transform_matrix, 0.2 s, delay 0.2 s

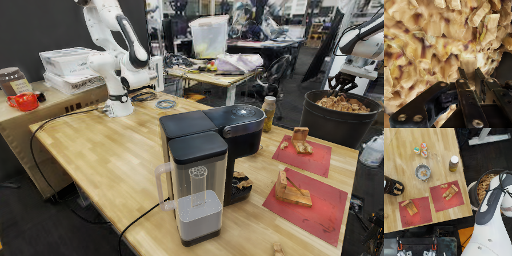R 562 -557 179, 23 -2 -97, 89 41 20, 16. Camera 264 598 542, 69 -52 -50, -61 -79 -2
matrix: -0.394 0.889 0.232 0.562 0.912 0.409 -0.017 -0.557 -0.110 0.205 -0.973 0.179; gripper: 0.016

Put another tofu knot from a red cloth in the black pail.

matrix: -0.403 0.885 0.234 0.574 0.908 0.418 -0.016 -0.571 -0.112 0.206 -0.972 0.166; gripper: 0.048
